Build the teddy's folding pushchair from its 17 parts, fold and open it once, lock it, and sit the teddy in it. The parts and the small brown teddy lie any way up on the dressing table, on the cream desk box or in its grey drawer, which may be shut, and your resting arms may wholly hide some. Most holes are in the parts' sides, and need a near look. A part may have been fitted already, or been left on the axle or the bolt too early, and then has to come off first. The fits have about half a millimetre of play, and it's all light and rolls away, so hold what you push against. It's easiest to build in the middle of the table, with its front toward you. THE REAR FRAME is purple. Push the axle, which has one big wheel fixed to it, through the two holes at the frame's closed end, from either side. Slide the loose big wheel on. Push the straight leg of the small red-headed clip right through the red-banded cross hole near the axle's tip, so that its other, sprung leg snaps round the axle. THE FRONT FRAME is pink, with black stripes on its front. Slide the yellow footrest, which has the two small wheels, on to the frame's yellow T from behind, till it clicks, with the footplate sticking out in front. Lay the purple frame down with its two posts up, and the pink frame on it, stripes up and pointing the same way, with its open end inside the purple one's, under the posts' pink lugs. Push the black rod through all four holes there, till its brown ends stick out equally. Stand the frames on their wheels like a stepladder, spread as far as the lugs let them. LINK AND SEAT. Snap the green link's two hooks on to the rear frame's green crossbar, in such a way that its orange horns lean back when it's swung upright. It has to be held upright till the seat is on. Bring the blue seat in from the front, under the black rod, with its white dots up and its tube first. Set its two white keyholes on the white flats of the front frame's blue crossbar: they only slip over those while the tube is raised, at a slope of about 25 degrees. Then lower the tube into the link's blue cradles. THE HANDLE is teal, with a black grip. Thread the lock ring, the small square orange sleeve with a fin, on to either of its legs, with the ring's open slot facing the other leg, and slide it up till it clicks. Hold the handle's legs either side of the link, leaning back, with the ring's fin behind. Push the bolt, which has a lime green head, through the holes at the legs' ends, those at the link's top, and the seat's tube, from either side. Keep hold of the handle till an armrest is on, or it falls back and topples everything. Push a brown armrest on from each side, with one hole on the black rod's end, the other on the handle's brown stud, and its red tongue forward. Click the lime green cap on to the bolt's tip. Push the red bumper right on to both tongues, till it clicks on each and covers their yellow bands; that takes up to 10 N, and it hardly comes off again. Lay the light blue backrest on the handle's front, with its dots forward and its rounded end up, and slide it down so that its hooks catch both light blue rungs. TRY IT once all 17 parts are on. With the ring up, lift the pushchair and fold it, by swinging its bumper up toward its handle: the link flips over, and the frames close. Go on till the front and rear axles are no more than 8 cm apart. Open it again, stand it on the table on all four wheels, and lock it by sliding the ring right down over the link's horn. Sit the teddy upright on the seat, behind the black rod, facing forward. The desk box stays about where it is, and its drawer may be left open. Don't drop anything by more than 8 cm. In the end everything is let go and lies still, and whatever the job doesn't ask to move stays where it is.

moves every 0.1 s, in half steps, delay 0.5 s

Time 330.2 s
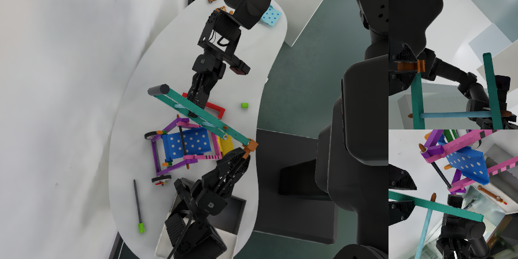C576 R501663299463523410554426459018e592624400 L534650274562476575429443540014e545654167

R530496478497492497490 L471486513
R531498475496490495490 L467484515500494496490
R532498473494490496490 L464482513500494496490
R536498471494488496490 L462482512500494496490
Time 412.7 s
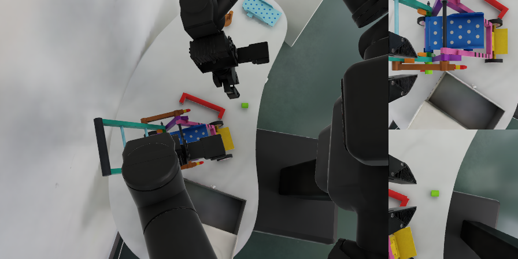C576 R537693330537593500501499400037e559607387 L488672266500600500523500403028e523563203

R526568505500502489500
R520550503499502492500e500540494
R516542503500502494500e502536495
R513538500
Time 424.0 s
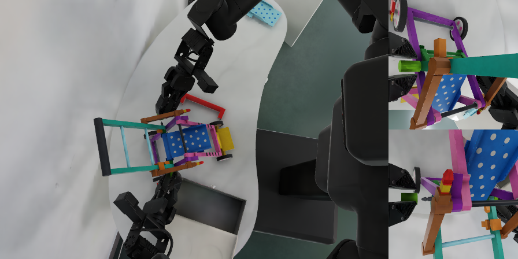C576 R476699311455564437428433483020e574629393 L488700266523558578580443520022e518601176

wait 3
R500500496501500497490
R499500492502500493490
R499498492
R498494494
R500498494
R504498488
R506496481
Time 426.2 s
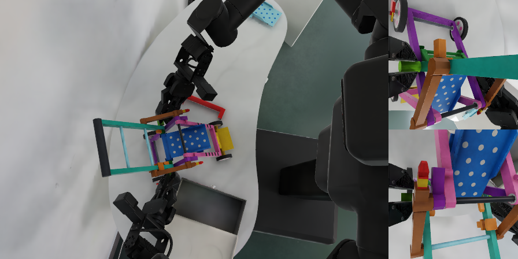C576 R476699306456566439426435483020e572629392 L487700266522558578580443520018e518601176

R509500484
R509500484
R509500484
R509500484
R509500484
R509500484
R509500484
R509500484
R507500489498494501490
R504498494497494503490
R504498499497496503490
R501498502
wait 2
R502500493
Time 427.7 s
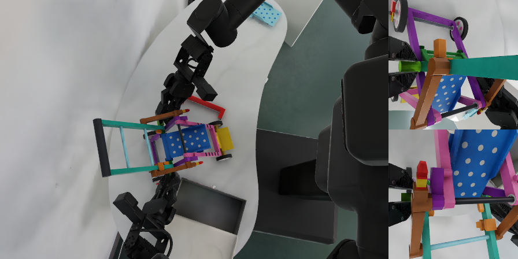C576 R476699306457566438426435483020e572629392 L487700266522558578580443520018e518601176

R502500489
R504498488
R506498483
R509498478
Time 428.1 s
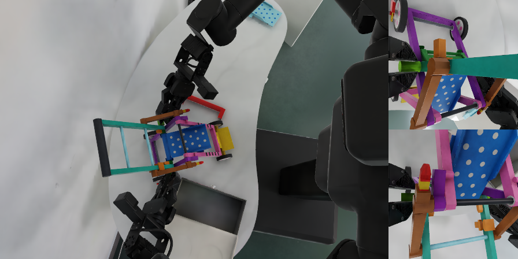C576 R476699306457564437427434482020e572629392 L488700266522558578580443520018e518601176

R509498478
R509498478
R511498479
R511498479
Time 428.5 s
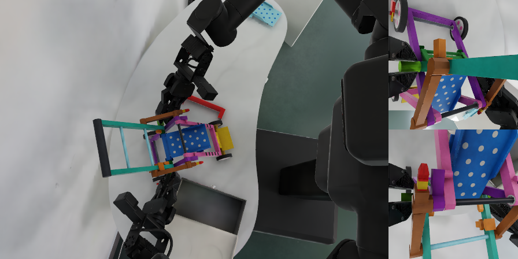C576 R476699306456565438427434483020e572629392 L488700266522558578580443520018e518601176

R511498479
R511498479498494501490
R511498479498494501490
R511498479
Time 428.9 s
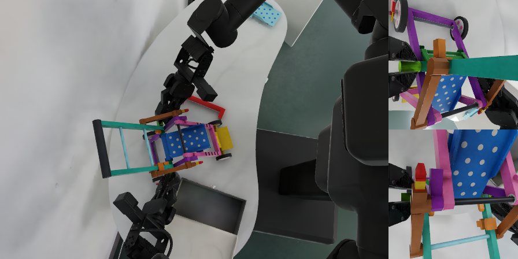C576 R476699305455565438427434483020e572629392 L487700266522558578580443520018e518601176

R511498479
R511498479
R511498479
R511498479
R511498479
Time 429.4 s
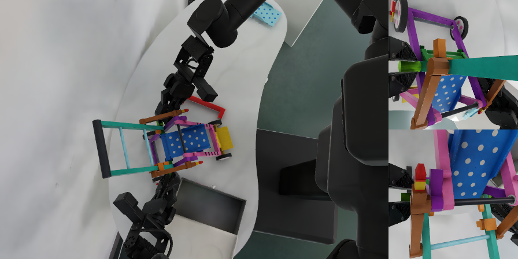C576 R475699305455565439427433483020e572629392 L487700266522558578580443520018e518601176

R511498479
R510498486498494501490
R507498491496492501490
R503498497496494501490
R497500508498496501490
R496500506
R495500504
R499500496
R501500491
R500500489
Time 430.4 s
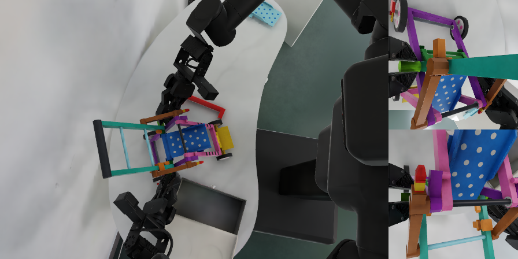C576 R476699305457563436429433481020e572630392 L488700266523558578580443520018e518601176

R503498486
R506498481
R509498478
R509498479
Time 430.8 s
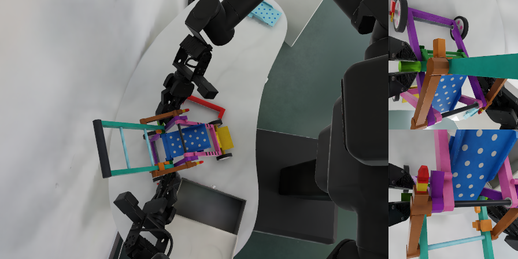C576 R476699305458563435429433481020e571630392 L488700266522558578580443520018e518601176

R510498481
R510498481
R510498481
R510498481
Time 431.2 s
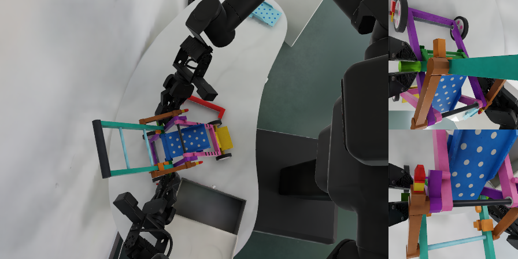C576 R476699304456564436428433482020e571630392 L487700266522558578580443520018e518601176

R510498481
R510498481
R510498481
R510498481
R510498481
R510498481
R510498481
R510498481
R510498481498496501517 L503500501500500500517
R510498481498496501517 L503500501500500500517
R510498481498496501514 L501500502500500500514
R506502493499498498506 L495502498498500501506
R505502496 L495502498
R505502496 L496500500
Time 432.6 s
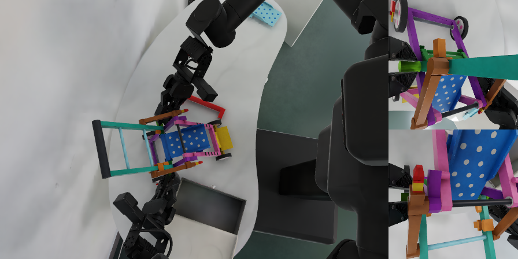C576 R475699304456564437429433482020e571630392 L487700266522558578580443520018e518601176

R503500497
R503500497
R503500497
hold
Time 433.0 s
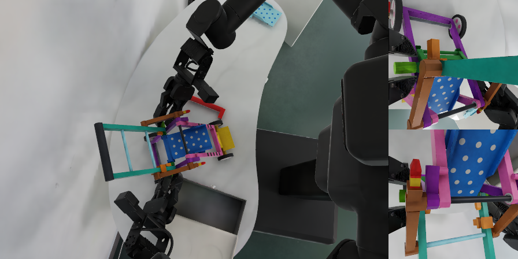C576 R476699302457563436429432481034e571630391 L488700266523558578580443519033e517600176

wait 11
R500498513 L496492489
R499496526 L493484477
R491492557 L490472457
R479488585503506503500 L491468442
R477490571503508503500 L493478460
R500500562510506503540 L500496483
R525508565516502503540 L508506493
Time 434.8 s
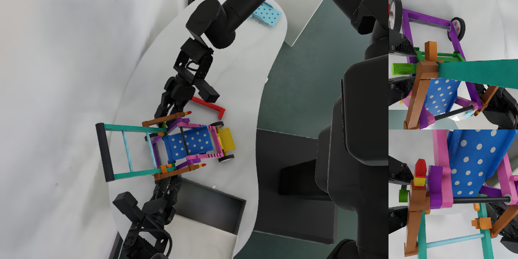C576 R478699302459563434429433480035e571630392 L487698265522558578580443520034e518600175

R533514577518502502540 L511508494
R517508556511502502535 L511508494
R519508555511502502524 L509508495
R528510564516502503514 L507504497
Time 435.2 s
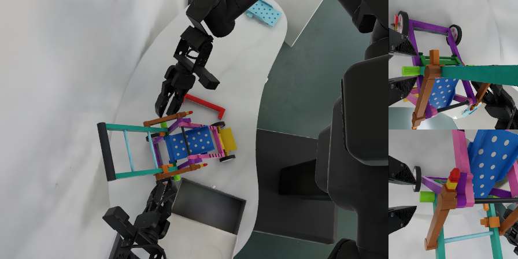C576 R478698311459563434429433480040e575628394 L484692258522558578580444520034e521597172

R535514576518502502505 L506504498
R518506553513502501500 L504502499
R519506555513502501500
R528508564516502503500
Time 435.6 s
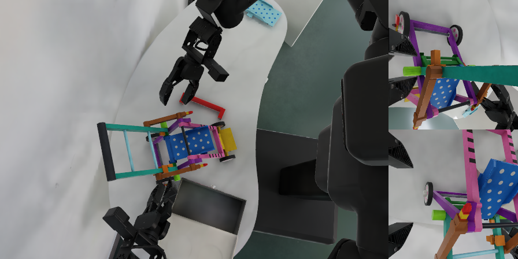C576 R485700320460568439429435473088e581625397 L484693257522558578580443520034e521597171

R536514578518502502500
R520508554511502502500
R520508554512502504500
R530510563516502503500
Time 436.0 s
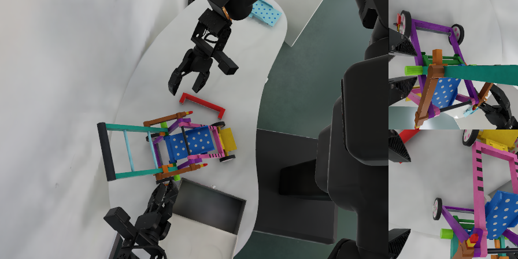C576 R492702329461574445430437466098e588622399 L485693257522559578580443520034e521597171

R537512576518502502500
R522508554511502502500
R522508554511504502500
R532510563516502503500
